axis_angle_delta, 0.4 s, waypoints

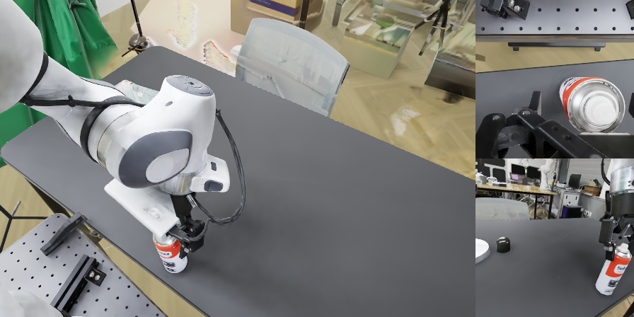R 258 -12 123, -33 1 -94, 2 100 0, 88. Camera 121 -305 748, 49 40 -78, 63 -77 0

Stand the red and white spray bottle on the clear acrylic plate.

position: 0.1 0.6 -0.1; rotation: 0.42 0.90 -0.09 0.4; gripper: 3.5
